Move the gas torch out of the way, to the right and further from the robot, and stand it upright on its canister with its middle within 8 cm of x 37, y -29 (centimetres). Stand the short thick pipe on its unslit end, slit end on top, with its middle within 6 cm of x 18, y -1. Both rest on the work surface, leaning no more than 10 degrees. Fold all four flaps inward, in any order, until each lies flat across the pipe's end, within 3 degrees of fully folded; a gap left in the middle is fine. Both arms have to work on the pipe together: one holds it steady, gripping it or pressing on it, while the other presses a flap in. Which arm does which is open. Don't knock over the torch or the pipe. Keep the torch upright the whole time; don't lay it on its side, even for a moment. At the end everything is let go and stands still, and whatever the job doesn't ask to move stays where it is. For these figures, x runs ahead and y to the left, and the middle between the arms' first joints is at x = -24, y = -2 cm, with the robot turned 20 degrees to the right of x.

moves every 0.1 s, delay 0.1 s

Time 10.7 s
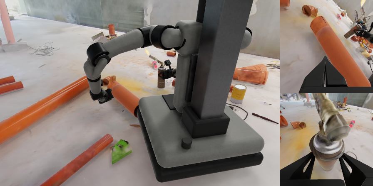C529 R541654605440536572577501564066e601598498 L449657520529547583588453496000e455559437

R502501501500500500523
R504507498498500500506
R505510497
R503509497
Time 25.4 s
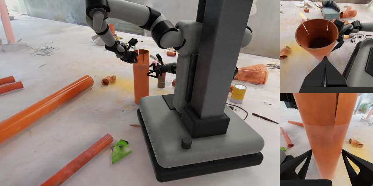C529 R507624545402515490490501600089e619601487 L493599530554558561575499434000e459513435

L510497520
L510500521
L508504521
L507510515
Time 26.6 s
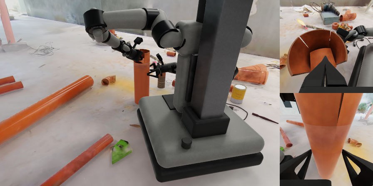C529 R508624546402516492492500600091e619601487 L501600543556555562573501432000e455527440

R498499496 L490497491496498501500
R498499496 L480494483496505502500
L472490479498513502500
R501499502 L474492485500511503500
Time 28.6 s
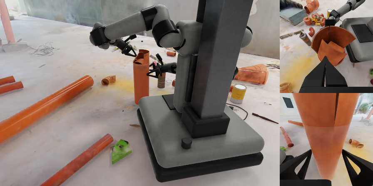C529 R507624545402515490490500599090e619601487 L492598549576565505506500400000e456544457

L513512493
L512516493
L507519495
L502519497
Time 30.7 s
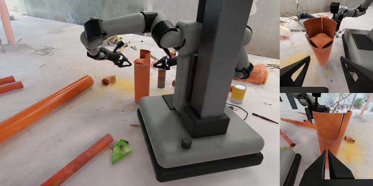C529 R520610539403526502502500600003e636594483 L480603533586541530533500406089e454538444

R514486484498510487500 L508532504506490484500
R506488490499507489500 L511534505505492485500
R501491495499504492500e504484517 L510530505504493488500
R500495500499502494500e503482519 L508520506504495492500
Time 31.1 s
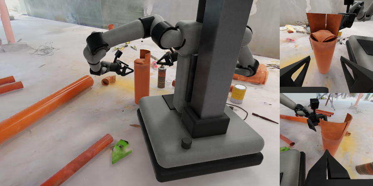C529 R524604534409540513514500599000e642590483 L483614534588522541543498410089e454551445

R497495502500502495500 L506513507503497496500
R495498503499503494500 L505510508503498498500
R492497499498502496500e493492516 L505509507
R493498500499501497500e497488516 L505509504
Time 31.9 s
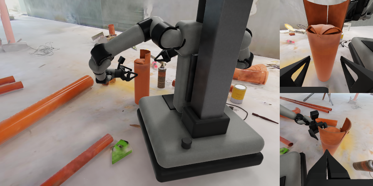C529 R520599535414548516519500598000e639584493 L488621537589514544545499410089e457562447

R497501500499501497500e499485513 L501505504
R498500502 L501505503
R500501503 L499504502
R501503500 L498504502
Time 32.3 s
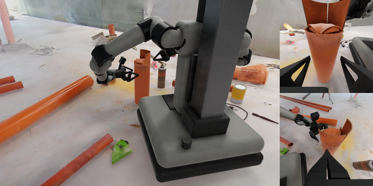C529 R519599535415550517519499598000e638581497 L489622538589514544545499410089e457563448

R501503499 L498504501
R501503499 L498503501
R501503499 L498503501
R501504499 L498503501
R501503499 L498502501
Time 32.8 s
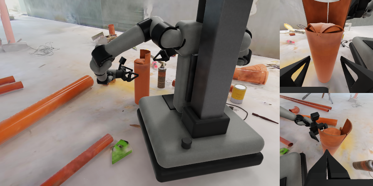C529 R518599535415550517519500598000e638581497 L489622538588514545545500411089e457563448

R501502500
hold
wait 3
R499501501 L504501502
R498501502 L507501504
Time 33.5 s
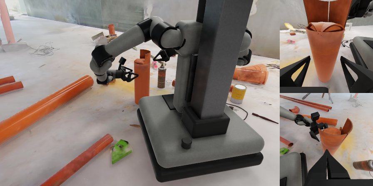C529 R519599535415550517519500598000e637581497 L489623538588515545546500411089e457564448

R496500502500501500500 L512500506500501499500
R494497503e497492508 L514500506500502499500
R494497502500501500500e497490510 L514499506
R495496505501502500500 L511498506501502500500
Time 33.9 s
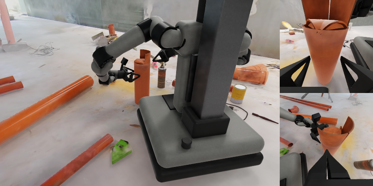C529 R517600535416551517521501598000e636581498 L492624540588515545545499411089e458565449

R489495508 L507498503
R481494508 L504498501
R479493509e481498514 L502499500
R479493508e482497513 L502499499
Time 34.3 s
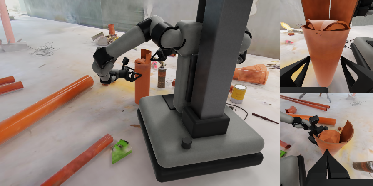C529 R513600538417552519523501597000e632580501 L494624542588515545545499411090e458566449

R480498509 L504498499
R481502509 L504498499
R484508507 L504499499
R487512505 L504499499
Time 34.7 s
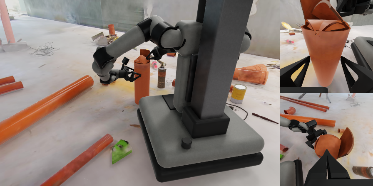C529 R507600542416551520523500597000e626580505 L494624542588515545545499411090e458566449

R493512502
R497515499
R500516497
R502517497
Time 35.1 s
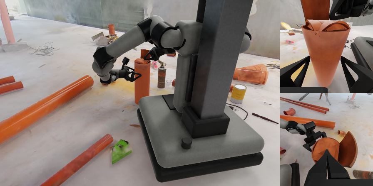C529 R503600544415548520523498597000e623581506 L494624542588515545545499411091e458566450

R503517497498499498500 L502500499
R503517497498499497500 L502500499
R505507496497500497500 L502500499
R507498496497500496500 L502499499
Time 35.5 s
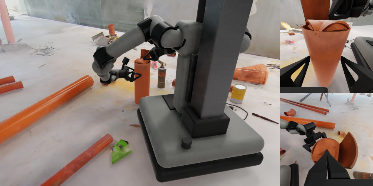C529 R503600544414547520522498598000e624580506 L494624542588515544545499411091e458566450

R520493494497494492500
R531489495498489489500
R526493499499492491500 L497501501
R523493512501492495500 L497501501
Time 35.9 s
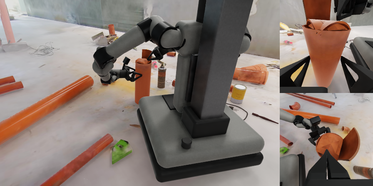C529 R511600541419557511514501599000e629574507 L495624541589514543544499410091e458566450

R525497514500486496500 L497500501
R524499519501491497500 L497500501
R519496523503491498500 L498500501
R513496515501484500500
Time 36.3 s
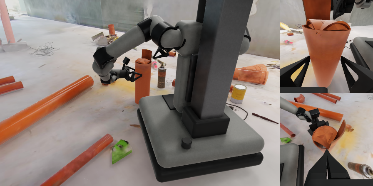C529 R519599545421561498499502600000e634564509 L495624541589514543544499410091e458566450

R506500526501482498500
R493501530502482497500
R480495527502482499500
R475492521502482500500
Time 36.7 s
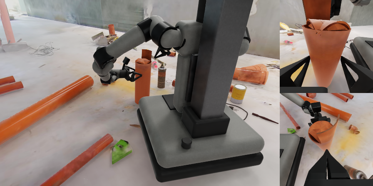C529 R521602555426564480476503597000e630560513 L495624541589514543544499410091e458566450

R471493514502485500500
R468494507502488500500
R471490491501492501500
R479488483501496501500
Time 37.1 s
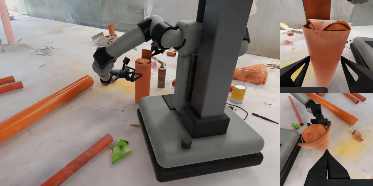C529 R511601560431565468459502591000e616559519 L495624541589514543544499410091e458566450

R487492481e500506498
R489497480e500508498
R489501480
R490506481
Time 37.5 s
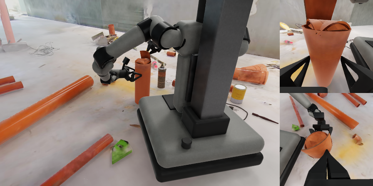C529 R506598554431565468458500591000e614560519 L495624541589515543544499410091e458566450

R491511481
R492516481
R495518486
R498518491
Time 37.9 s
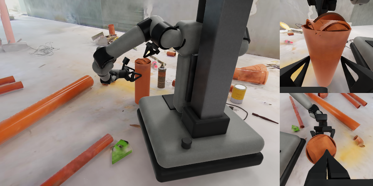C529 R503600550430564468458499591000e614562518 L494624541589515544544499410091e458566450

R500516495
R501518494
R502517494 L502499500
R503517494498500498500 L502499500
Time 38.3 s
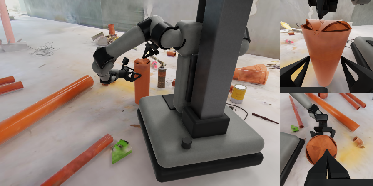C529 R502601550429564469457497590000e614563518 L494624541588515544545499411091e458566450

R504508494497500498500 L503499500
R505499494497500497500 L503499500
R511493497497500497500 L500498498
R515487501 L496498497
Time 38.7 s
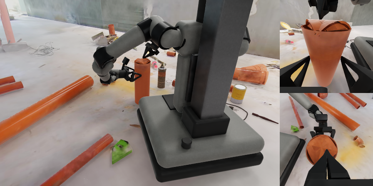C529 R503600549430564468458499591000e614562518 L494624542589515544545499411091e458566449

R520482508500500500540 L488498494
R523478512501500500540 L483497491
R523478513501500500540 L476495489
R520482510501499500540 L475495488
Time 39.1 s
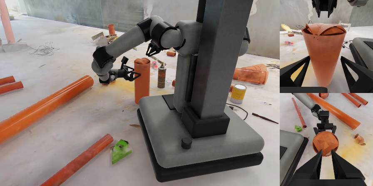C529 R510596551431565467458501591034e619560518 L492622540589513543543499410091e458565449

R515484507500499500540e509498498 L476495490
R511486506500499501536e507500498 L480496491
R508489505501500501520 L483497493
R508495502500500500508 L485498493
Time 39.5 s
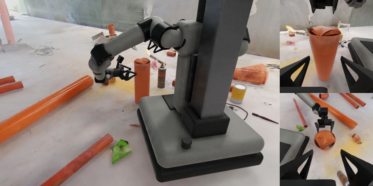C529 R516590554431564467458501591085e623557517 L486619537589513543543499410091e457562447

R506493501 L487498494
R505492502 L488498495
R505493503 L489499496
R504493502 L489499496
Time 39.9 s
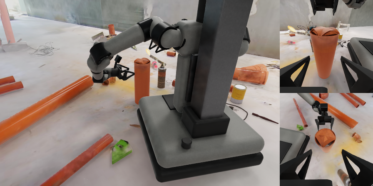C529 R518590555431565467458502591089e624557517 L483618535589513543543499410091e456560446

R503492501 L489499496
R503492501 L489499496
R502493501 L491499497
R501494501 L493501497
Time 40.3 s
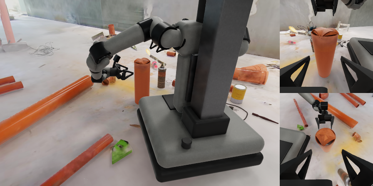C529 R519589555431565467458502591089e625556517 L481617535589513543543499410091e456559446

R500494500 L495501498
R500495500 L495501498
R500495500 L495501498
R500496500 L495501498
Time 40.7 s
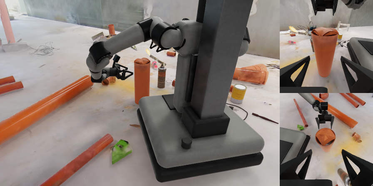C529 R520588555431564467458502591089e625556517 L481617534589513543544499410091e456559446

R500498500 L496501499
L497500500
L498500500
hold
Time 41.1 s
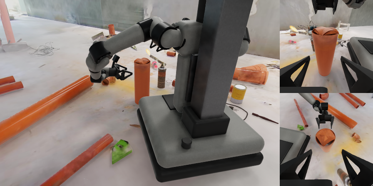C529 R520588555431564467458501591089e625556517 L480618534589514543544499410091e456559446

hold
hold
hold
hold
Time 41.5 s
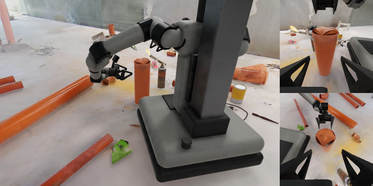C529 R520588555431564467458501591089e625556517 L480618534589514543544499410091e456559446

hold
hold
hold
hold
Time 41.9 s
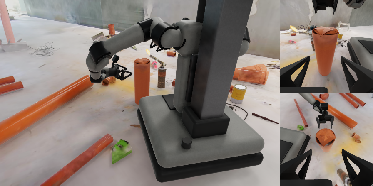C529 R520588555431564467458501591089e625556517 L479618534589514543544499410091e456559446

hold
hold
hold
hold
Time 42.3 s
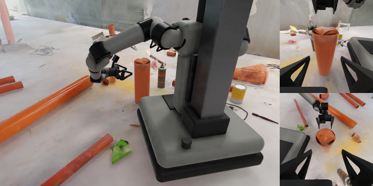C529 R520588555431564467458501591089e625556517 L479618534589514543544499410091e456559446

done
